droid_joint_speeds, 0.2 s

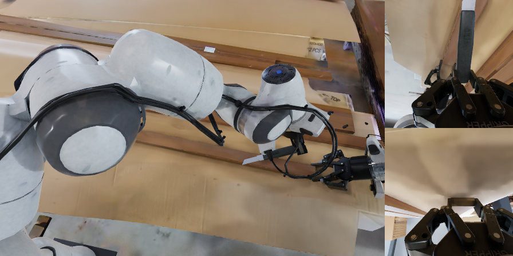R joints 88 -63 -120 -132 -16 138 -110, 447 -359 18, 4 77 -64, -100 5 -1, 49. L joints -33 35 -19 -103 -6 158 32, 459 -264 140, 7 -43 -90, 97 25 -4, 28. Camera 6 -20 812, 56 12 -82, 20 -98 -1

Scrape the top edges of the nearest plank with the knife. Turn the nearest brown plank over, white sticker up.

[0.00, 0.00, 0.00, 0.00, 0.00, 0.00, 0.00, 0.90, 0.01, -0.01, 0.00, -0.01, 0.00, 0.00, -0.03, 1.00]
